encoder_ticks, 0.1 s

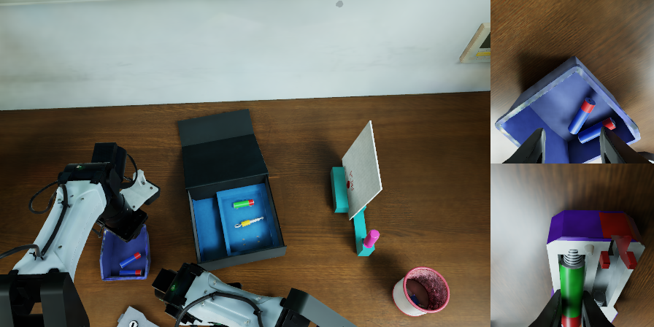R joints 61 122 84 -72 10 -26, 177 7 36, -1 -37 -93, 100 -3 0, 13. L joints -1 110 85 -66 0 33, 359 249 98, -2 0 -100, -55 -83 1, 34. Camera 60 -7 941, 47 0 -88, -3 -100 -1
2740,3442,3007,1230,2164,1758,13,2039,3298,3016,1303,2045,2419,34

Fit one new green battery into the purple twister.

2741,3441,3013,1231,2159,1754,0,2039,3298,3016,1303,2045,2419,34
